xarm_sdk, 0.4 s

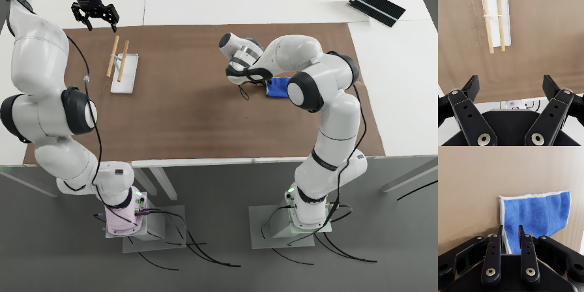R 523 -269 28, -5 -61 -79, -7 -79 61, 27. L 521 395 377, -5 -1 -100, -11 -99 2, 89. Camera -309 -11 1167, 40 -1 -91, -3 -100 0
right.set_servo_cartesian([522.5, -268.8, 27.8, 142.1, -0.3, -4.8])
right.set_gripper_position(256)
left.set_servo_cartesian([521.1, 394.6, 377.1, 179.1, 2.8, -6.5])
left.set_gripper_position(850)

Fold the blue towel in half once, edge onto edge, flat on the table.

right.set_servo_cartesian([522.4, -269.2, 26.1, 141.9, -0.2, -5.2])
right.set_gripper_position(4)
